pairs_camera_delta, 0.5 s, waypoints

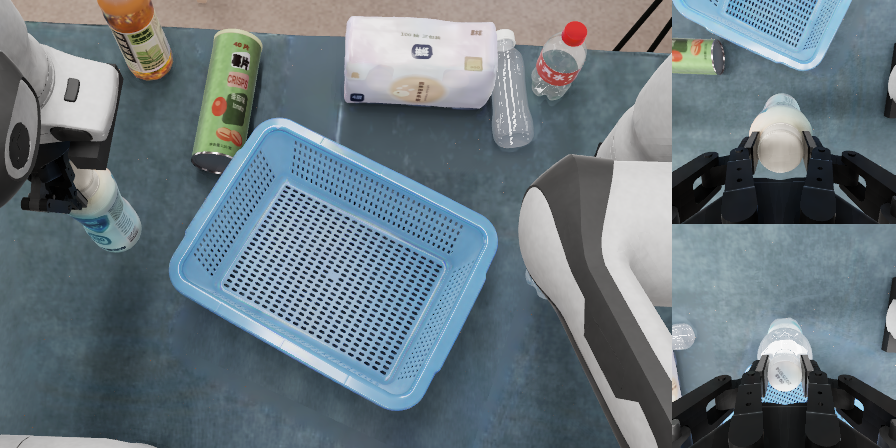R 258 11 786, 0 34 94, -7 94 -34, 28. L -269 -48 805, 1 34 94, -7 94 -34, 37. Camera 1011, 0 -33 -94

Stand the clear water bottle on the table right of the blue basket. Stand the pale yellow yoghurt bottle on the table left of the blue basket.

R: position x=+57 y=+10 z=+51 rotation rx=+0.0 ry=-0.1 rz=-0.2 grip=-28 | L: position x=-44 y=+6 z=+54 rotation rx=+0.2 ry=-0.2 rz=+0.2 grip=-37
